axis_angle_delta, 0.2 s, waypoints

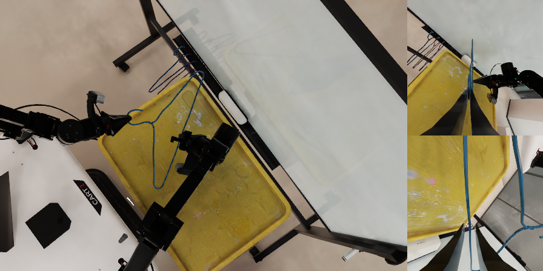R 399 -68 69, -13 67 -73, -54 57 62, 20. L 294 59 178, 89 -26 -38, 11 -68 73, 5. Camera 279 -311 1304, 13 16 -98, 77 -64 0

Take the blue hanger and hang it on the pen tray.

right position: -0.8 -5.0 2.6; rotation: 0.72 0.35 0.59 0.4; gripper: 5.0
left position: 2.0 8.7 1.0; rotation: 0.68 0.60 -0.41 11.6; gripper: 0.0
